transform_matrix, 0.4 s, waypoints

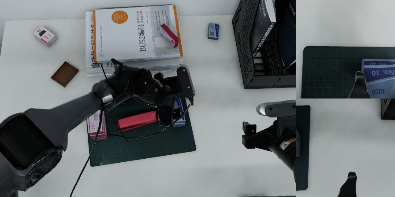R 200 -287 175, 61 4 -79, 6 -100 0, 74. L 288 -97 81, 7 -49 -87, -99 -14 0, 53. Camera -3 -10 854, 38 -2 -93, -3 -100 0
right matrix: 0.790 0.064 0.610 0.200 0.054 -0.998 0.036 -0.287 0.611 0.005 -0.791 0.175; gripper: 0.074
left matrix: 0.124 -0.990 0.072 0.288 -0.860 -0.144 -0.489 -0.097 0.495 -0.001 -0.869 0.081; gripper: 0.053

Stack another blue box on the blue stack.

right matrix: 0.790 0.065 0.610 0.200 0.054 -0.998 0.036 -0.287 0.611 0.005 -0.792 0.175; gripper: 0.073
left matrix: 0.112 -0.992 0.065 0.284 -0.866 -0.129 -0.484 -0.105 0.488 -0.002 -0.873 0.064; gripper: 0.047
